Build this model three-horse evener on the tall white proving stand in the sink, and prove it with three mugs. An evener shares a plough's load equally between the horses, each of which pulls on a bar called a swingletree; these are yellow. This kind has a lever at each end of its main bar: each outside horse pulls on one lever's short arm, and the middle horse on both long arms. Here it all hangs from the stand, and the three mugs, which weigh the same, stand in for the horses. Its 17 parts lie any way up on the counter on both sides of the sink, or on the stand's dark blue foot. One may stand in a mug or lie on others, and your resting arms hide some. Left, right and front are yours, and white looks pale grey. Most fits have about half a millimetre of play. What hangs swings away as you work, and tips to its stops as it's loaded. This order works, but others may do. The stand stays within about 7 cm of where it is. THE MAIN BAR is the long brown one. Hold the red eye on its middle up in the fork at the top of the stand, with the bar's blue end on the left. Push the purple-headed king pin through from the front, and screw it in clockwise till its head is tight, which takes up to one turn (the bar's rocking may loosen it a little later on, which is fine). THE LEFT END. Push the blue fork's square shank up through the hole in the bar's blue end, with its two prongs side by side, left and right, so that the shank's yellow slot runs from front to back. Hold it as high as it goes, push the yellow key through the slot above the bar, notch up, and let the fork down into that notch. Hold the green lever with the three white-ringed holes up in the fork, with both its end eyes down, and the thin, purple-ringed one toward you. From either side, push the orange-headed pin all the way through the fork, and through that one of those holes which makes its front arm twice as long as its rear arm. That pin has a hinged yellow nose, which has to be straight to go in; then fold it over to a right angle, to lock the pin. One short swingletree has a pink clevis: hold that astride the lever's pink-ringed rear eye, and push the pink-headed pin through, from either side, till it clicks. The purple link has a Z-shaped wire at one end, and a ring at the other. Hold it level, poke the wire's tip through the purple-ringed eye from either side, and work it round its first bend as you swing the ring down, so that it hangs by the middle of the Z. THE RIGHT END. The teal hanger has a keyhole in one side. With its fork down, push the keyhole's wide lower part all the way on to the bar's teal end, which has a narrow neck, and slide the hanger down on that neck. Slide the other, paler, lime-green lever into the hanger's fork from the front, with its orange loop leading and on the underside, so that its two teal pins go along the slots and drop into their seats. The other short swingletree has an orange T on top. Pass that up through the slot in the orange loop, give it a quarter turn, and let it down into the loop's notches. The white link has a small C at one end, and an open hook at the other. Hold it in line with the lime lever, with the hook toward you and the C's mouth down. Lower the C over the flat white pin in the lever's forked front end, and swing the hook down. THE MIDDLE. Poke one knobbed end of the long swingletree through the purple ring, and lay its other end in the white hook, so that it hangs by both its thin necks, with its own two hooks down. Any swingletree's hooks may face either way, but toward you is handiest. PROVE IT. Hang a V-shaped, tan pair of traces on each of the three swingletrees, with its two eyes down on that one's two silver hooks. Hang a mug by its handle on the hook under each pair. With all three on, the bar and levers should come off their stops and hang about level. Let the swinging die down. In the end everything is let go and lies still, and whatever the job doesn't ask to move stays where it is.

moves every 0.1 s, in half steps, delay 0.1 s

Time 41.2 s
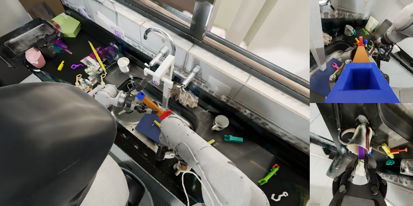C564 R535711279537585463530527592017e540604244 L502691333595506469477448418020e374698312

hold
R500500500500500500482
R500500500500500500482
R500500500500500500484
R500500500500500500484
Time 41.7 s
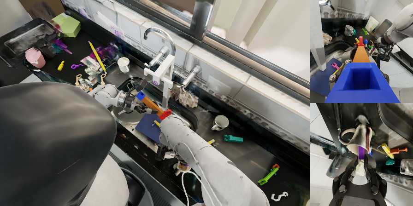C564 R535711279537585463530527592017e539604244 L502691333595506469477448418020e374698312

R500500500500500500484
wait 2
R500480500
R500460500
R501448502
R501448502e468448486
R501450502e463446487
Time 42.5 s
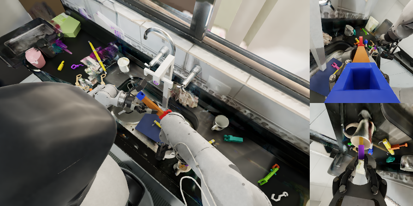C564 R534704279536585462530528591017e537599242 L502691333595506469477448418020e374698312

R506448501
R503448500
R503448500
R501450502
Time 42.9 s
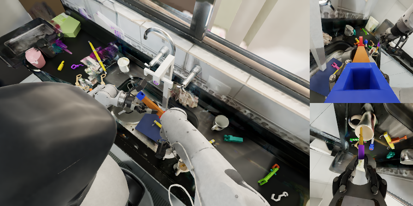C564 R535694279536585462530528591017e532591238 L502691333595506469477448418020e374698312

R501450502e467464482
R501468502e473474490
R504486502
hold
